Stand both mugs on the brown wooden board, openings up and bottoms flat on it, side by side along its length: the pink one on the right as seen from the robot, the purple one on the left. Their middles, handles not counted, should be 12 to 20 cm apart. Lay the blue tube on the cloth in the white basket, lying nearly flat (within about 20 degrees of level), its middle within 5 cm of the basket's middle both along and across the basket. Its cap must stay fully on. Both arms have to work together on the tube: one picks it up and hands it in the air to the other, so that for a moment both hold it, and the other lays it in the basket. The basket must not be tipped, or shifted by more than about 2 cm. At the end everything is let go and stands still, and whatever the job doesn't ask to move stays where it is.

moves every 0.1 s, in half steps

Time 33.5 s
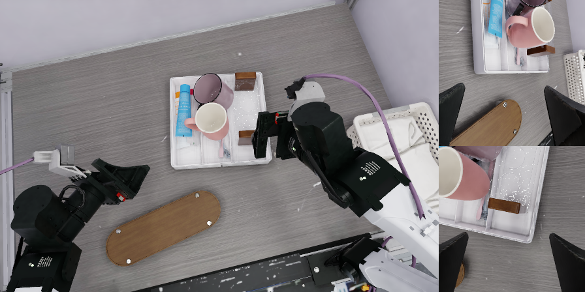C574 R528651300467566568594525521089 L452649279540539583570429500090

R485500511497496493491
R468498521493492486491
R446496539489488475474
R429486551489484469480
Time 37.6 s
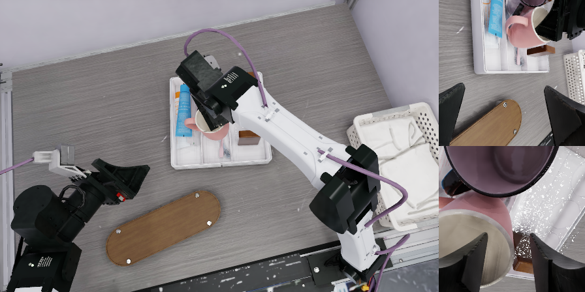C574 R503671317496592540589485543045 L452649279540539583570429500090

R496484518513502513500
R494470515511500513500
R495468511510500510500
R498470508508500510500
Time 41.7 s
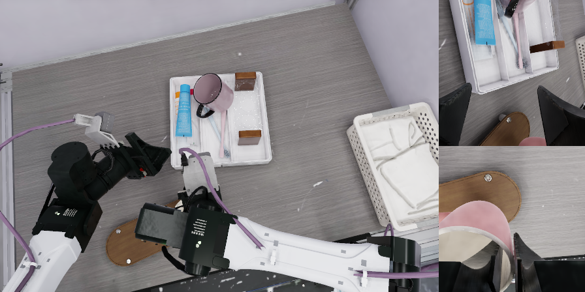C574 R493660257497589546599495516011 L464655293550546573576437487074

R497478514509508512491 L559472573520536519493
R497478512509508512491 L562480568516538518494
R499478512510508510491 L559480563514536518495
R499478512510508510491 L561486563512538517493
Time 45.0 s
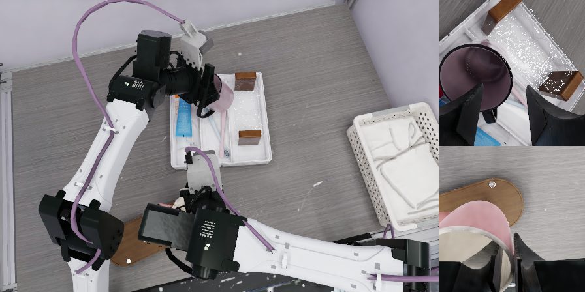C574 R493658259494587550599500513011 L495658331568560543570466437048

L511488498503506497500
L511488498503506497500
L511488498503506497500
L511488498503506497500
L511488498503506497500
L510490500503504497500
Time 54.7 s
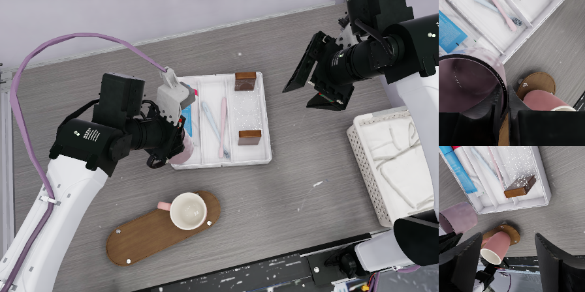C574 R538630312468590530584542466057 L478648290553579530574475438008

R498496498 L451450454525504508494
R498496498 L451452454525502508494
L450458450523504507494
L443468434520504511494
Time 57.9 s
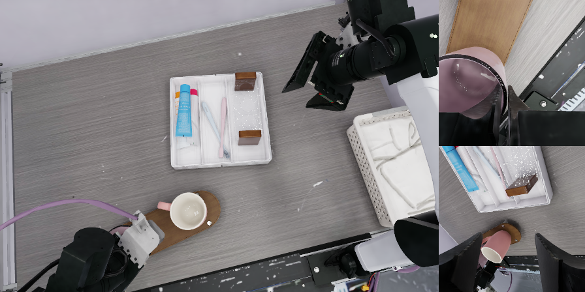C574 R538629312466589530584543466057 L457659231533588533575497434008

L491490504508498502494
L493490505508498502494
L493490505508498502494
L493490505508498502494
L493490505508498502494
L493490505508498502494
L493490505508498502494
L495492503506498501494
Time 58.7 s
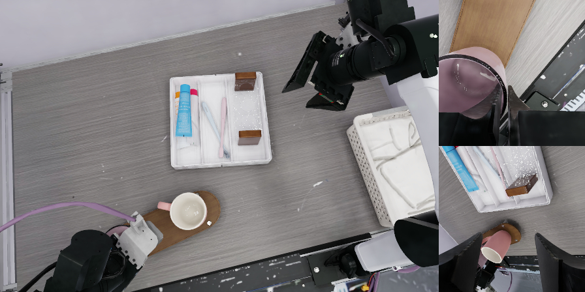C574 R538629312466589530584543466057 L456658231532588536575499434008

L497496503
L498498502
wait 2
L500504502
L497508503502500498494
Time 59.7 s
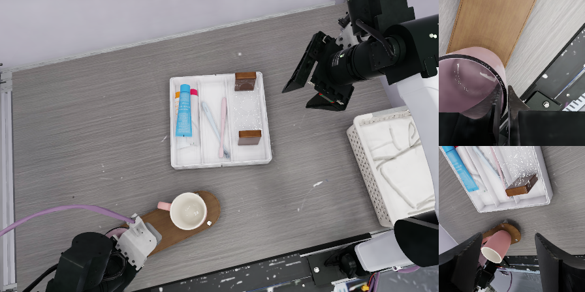C574 R538630312466589530584543466057 L455661230531588536576499436008

L501512513506504493494
L506510512506506493494
L508510512506506493494
L508510510505506495494
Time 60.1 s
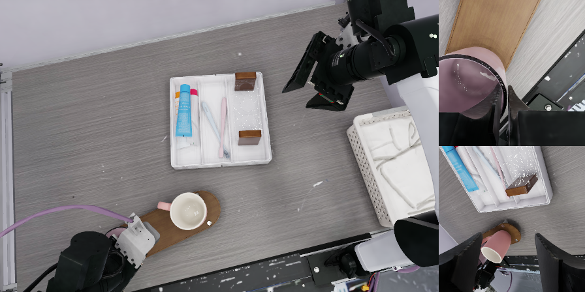C574 R538630312466589530584543466057 L454663230531588536577499436008

L508512510505506495494
L508510510507506495494
L508512510507506495494
L508512510505506495494
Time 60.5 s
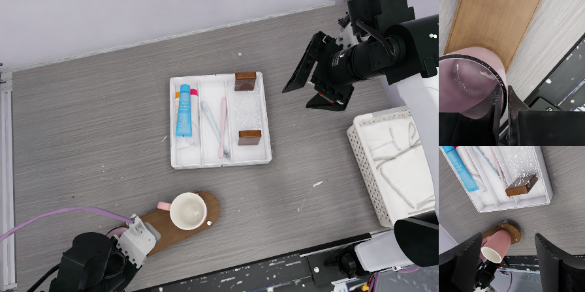C574 R538630312466589530584543466057 L455665231532587537577499436008

L506514510503506497494
L506518508500506498494
L500500500500500500494
L500500500
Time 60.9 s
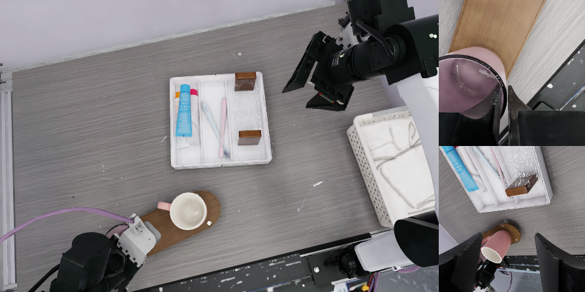C574 R538630312466589530584543466057 L455665232533586539577500436008

hold
hold
L498500500500500500526
L498500500500500500526
L498500498500500500523
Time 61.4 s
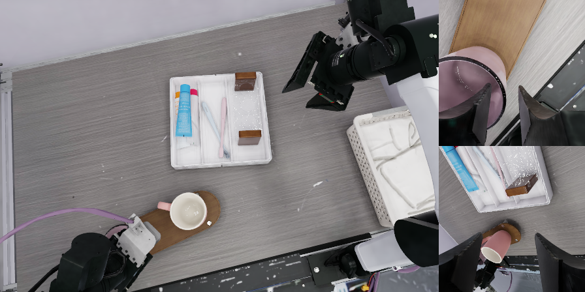C574 R538630312466589530584543466057 L455665232533586540577500436031

hold
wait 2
L498504498
L500484498
L500464498
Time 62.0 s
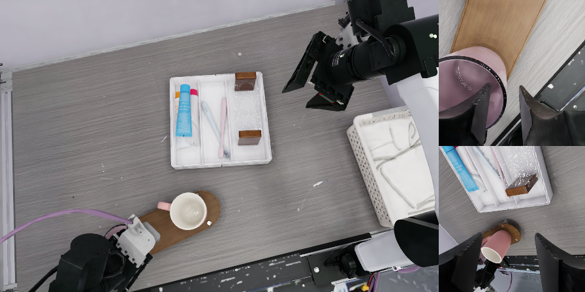C574 R538630312466589530584543466057 L455665232533585540577500436032

L500428498
L500400500
L505412522498494500505
L509438541498488500505
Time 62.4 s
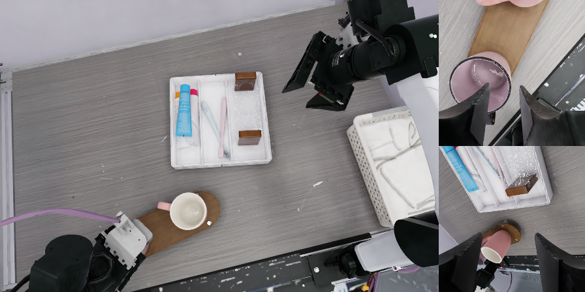C574 R538630312466589530584543466057 L456649236535582545577502437035

L510472547496484501500
L512488562498480500506
L517486580507478497506
L523480598514474493500
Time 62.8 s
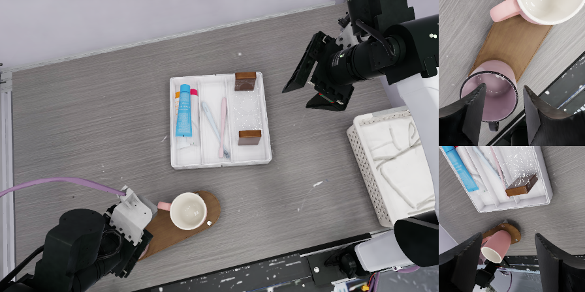C574 R538630312466589530584543466057 L458649244529585544582501443042

L519478580514480493500
L522480583516480493505
L521482587516480493505
L526482602518476492500
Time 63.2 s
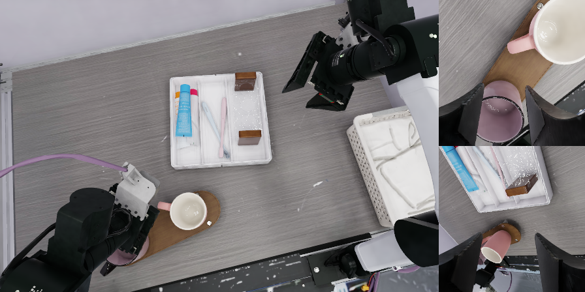C574 R538630312466589530584543466057 L460649255526582551587503451047

L522486583516482493500
L523488585516480491500
L525488588518480492500
L530490603518478492500
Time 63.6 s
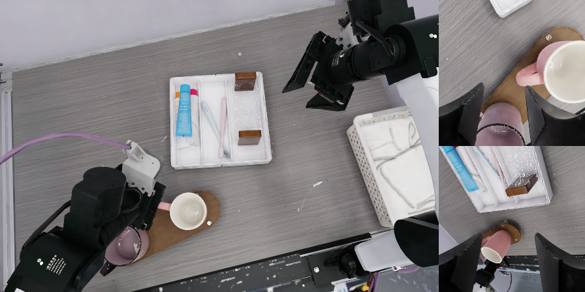C574 R538630312466589530584543466057 L462650266523580556591503459047

L530498611520476492505
L529500613520474492505
L529500613523474491500
L523490587520480492500
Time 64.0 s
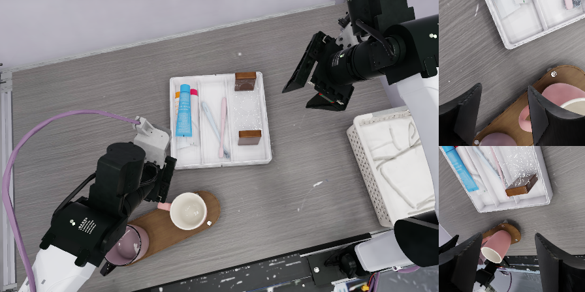C574 R538630312466589530584543466057 L466654279517577562595504469051

L523492587520480492500
L525494590520480492500
L529502605523478491500
L524502583518482494500
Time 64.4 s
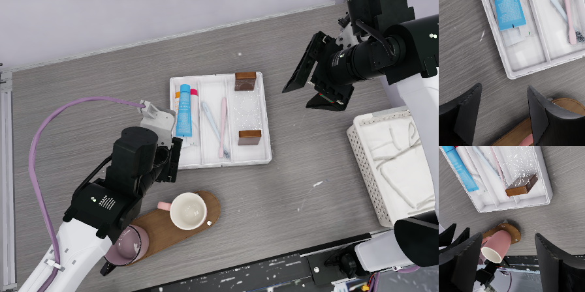C574 R538630312466589530584543466057 L468656289514573567597504476051

L522506581518482494500
L523500585518480492500
L528502603523478491500
L522502581518482492500
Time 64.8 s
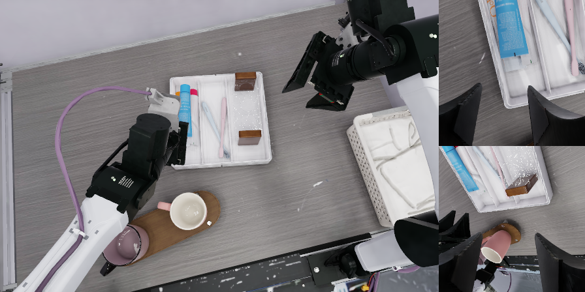C574 R538630312466589530584543466057 L471661301508570571599503486051

L519506578516482493500
L520500574518482494500
L522496583520480492500
L520502574518482494500
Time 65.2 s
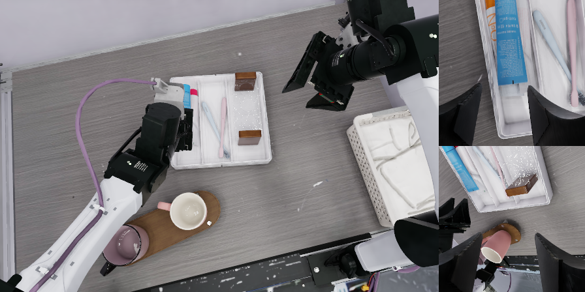C574 R538630312466589530584543466057 L473665310504566575600502493051

L516502557513486495500
L513496550513488495500
L514490546512490494500
L513490542511490496500
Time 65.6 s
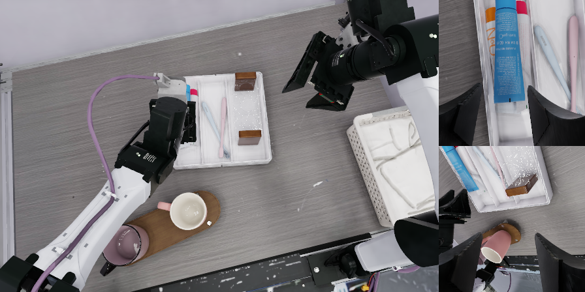C574 R538630312466589530584543466057 L474666315501564577600501498051

L513494540509490496500
L511498533509492498500
L511498531509492498500
L511498531509492498500
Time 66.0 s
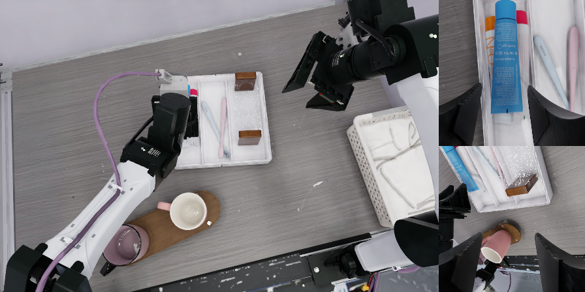C574 R538630312466589530584543466057 L474667318499563578600501500051

L512494529509494498500
L511492525507496497500
L508490520507496497500
L507490516507496497500
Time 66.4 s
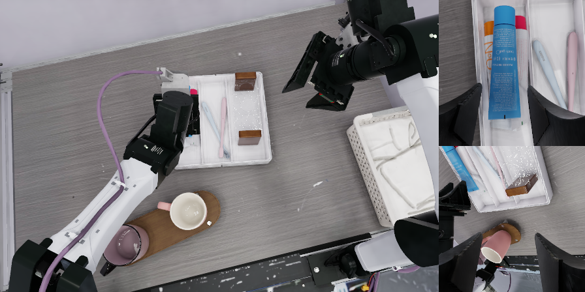C574 R538630312466589530584543466057 L475668320498562578600501502051

L507490516507496497500
L507492514505496497500
L507492514505498497500
L507492514
L505492513
L507492514
L507492514
L507492514
L507492514
L507492514
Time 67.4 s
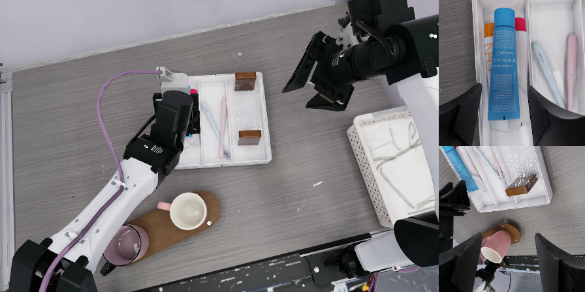C574 R538630312466589530584543466057 L475667321498562579600500502051

L506494512
L505496507
L501500504
hold
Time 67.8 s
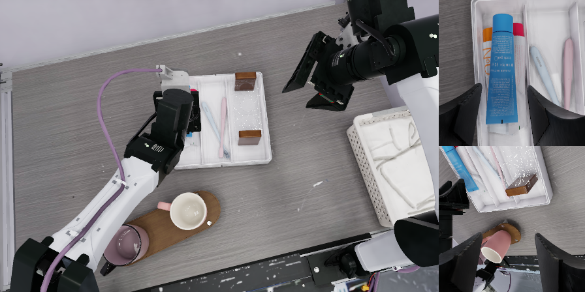C574 R538630312466589530584543466057 L476667322499561579600499502051

hold
L500506502
L498512500502498500500
L496514499
L495520497500496502500
L492528492
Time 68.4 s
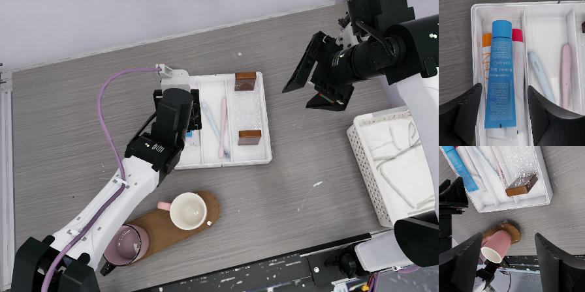C574 R538630312466589530584543466057 L476666323499558581600498503051

L490536490495496503500
L491540488495496503500
L489544485495496503500
L489544483493498503500
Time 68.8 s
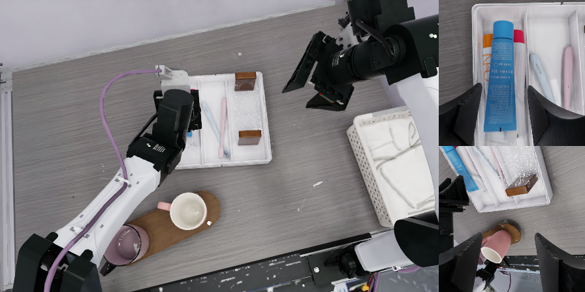C574 R538630312466589530584543466057 L476668324498558581600498504051

L489546483493498503500
L491546486493498503500
L491544486495500503500
L491546486493500503500
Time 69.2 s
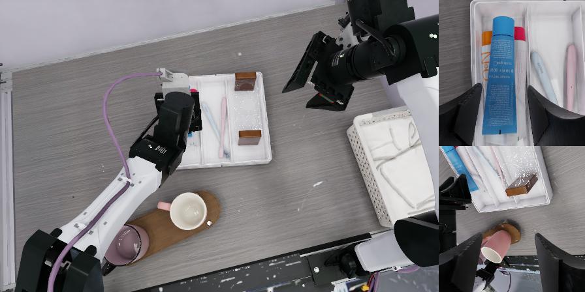C574 R538630312466589530584543466057 L476670324498558581600498505051

L491546484493500503500
L491542486493500503500
L491544484493500503500
L491546484493500503500
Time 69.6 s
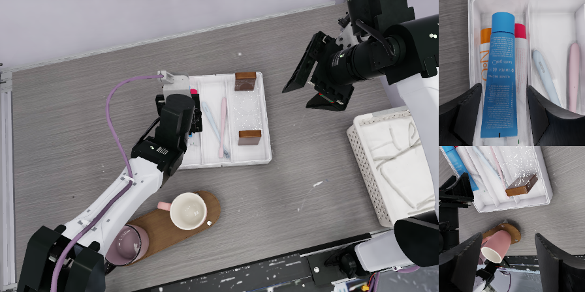C574 R538630312466589530584543466057 L476673324498558581600498505051

L489546483493500503500
L489546483493500503500
L489546483493500503500
L491542486495500503500
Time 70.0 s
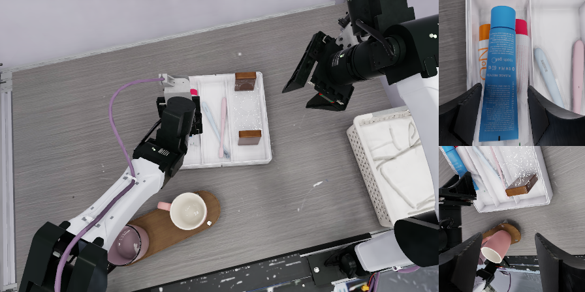C574 R538630312466589530584543466057 L476675323498558581600498505051

L491544486495500503500
L489546485493500503500
L489544483493500505500
L489538483493500505500
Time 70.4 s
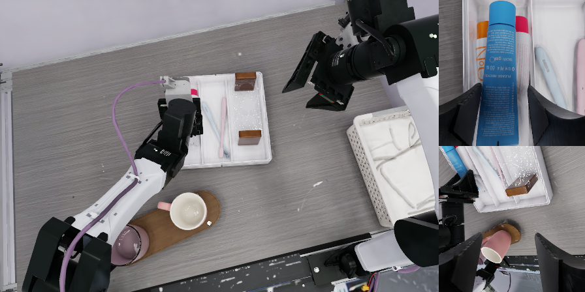C574 R538630312466589530584543466057 L476678324498558581600498505051

L489532483493500505500
L489528483493500503500
L490528481493500503500
L490528481493500503500
L490528481493500505500
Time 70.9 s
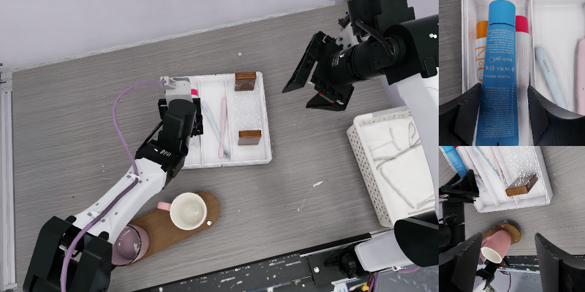C574 R538630312466589530584543466057 L476678324498558582600498505051

L490528481493500505500
L490528481493500505500
L488528481493500505500
L490528481493500505500
L490528481493500505500
L490528481493500505500
L490528481493500505500
L490528481493500505500
L489526483493500503500
L491518488
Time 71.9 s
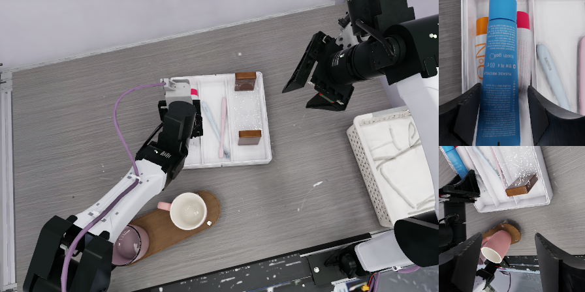C574 R538630312466589530584543466057 L475679323498558582600498505051

L500500500500500500500
hold
hold
hold
L500502500500500500460
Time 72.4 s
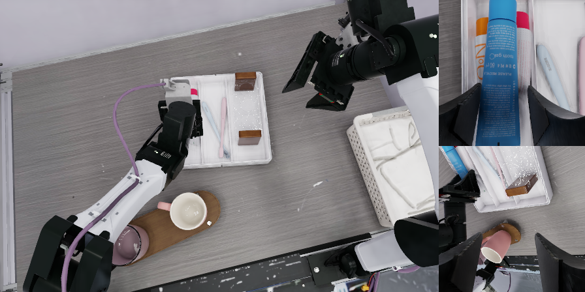C574 R538630312466589530584543466057 L476679323498557582600497505051

L500502500500500500460
L498504498498500502460
L497506495496500501463
L497506495496500501463
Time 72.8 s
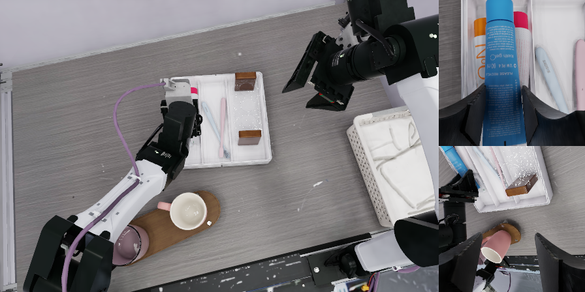C574 R538630312466589530584543466057 L476679324498556583600497505039

L497506495496500501463
L497488495
L497470495
L499436494498502502490
L502404492
L524378477510510509490
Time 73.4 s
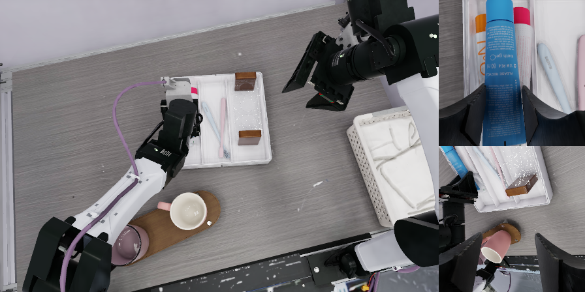C574 R538630312466589530584543466057 L475678322496560580600499505039

L545356463522518513490
L546366471526518510490
L553378467532522513490
L543402463533522518490
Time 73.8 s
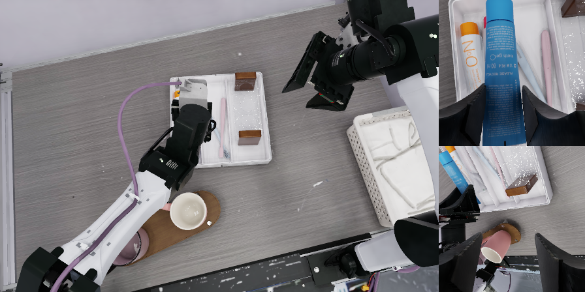C574 R538630312466589530584543466057 L484665316502555584600505494039

L532422466531518517490
L541412466537520519490
L557390468544524514490
L549384474543522510490
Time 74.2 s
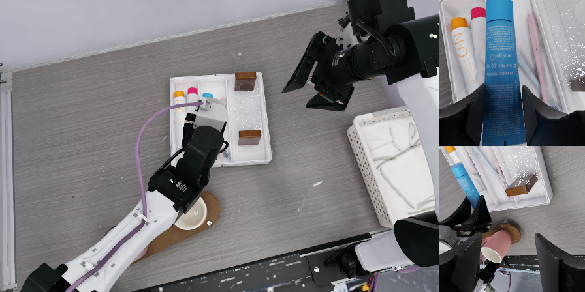C574 R538630312466589530584543466057 L489665309505551586598516485039

L557380476545522510490
L560380479545520510490
L556392480543518510490
L568400483539520511490
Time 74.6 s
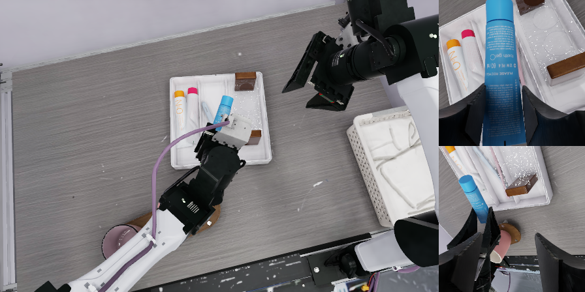C574 R538630312466589530584543466057 L500658302514539591593527474039

L574402490537518508490
L580400498537516507490
L562408506533510501490
L572416519531508499490
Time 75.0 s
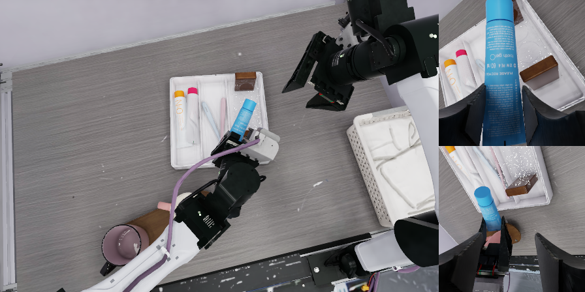C574 R538630312466589530584543466057 L511653299520532593588536468039

L569430528527506500490
L573436529525506500490
L570440524521506499490
L558438517519506496490
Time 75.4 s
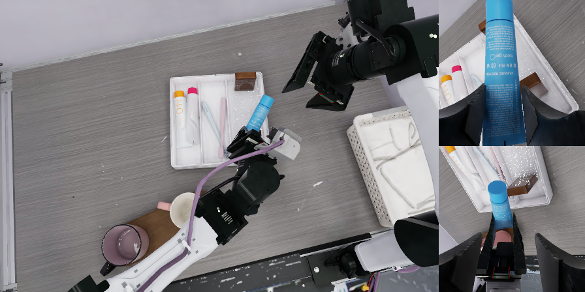C574 R538630312466589530584543466057 L520652301522528593585541467039

L547436519518504494490
L537438519518502494490
L535442518516502493490
L534444514516502493490
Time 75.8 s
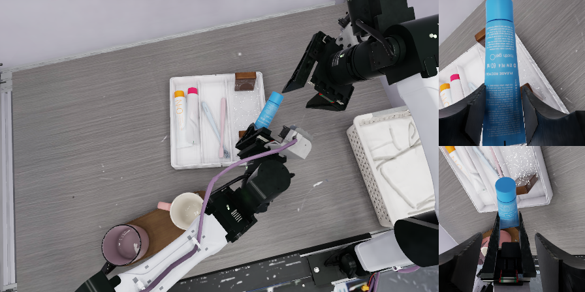C574 R538630312466589530584543466057 L524651303523526594584543467039

L534444512516504493490
L532444512516504491490
L532442513516502491490
L530442513514502491490
